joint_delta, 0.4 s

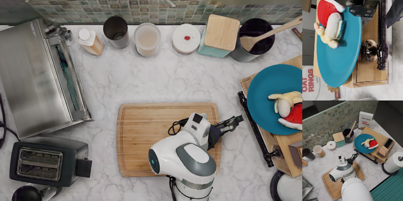R joints -18 -1 6 -148 -95 135 48, 478 -262 170, 31 -77 -57, -21 52 -83, 24. Camera 503 34 1070, 5 1 -100, 0 -100 -1

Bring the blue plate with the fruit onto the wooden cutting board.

R476551474549450526508499
